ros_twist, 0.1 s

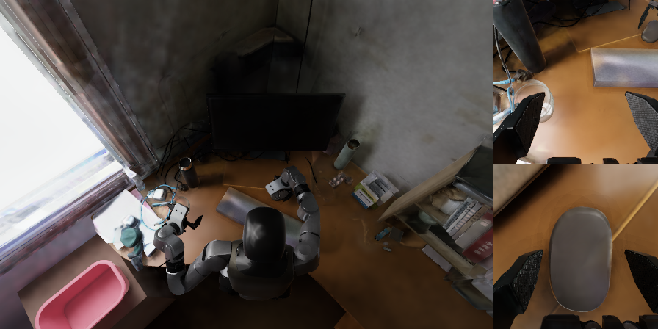R 337 -80 27, -10 15 -98, 85 53 0, 82. L 163 275 176, 75 -32 -57, -38 -93 2, 82. Camera -135 50 1164, 47 3 -88, 9 -100 2

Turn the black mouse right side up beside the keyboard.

right_twist: {linear: {x: -0.004, y: -0.001, z: -0.019}, angular: {x: 0.00, y: 0.00, z: 0.00}}
right_gripper: {position: 0.082}
left_twist: {linear: {x: 0.000, y: 0.000, z: 0.000}, angular: {x: 0.00, y: 0.00, z: 0.00}}
left_gripper: {position: 0.082}
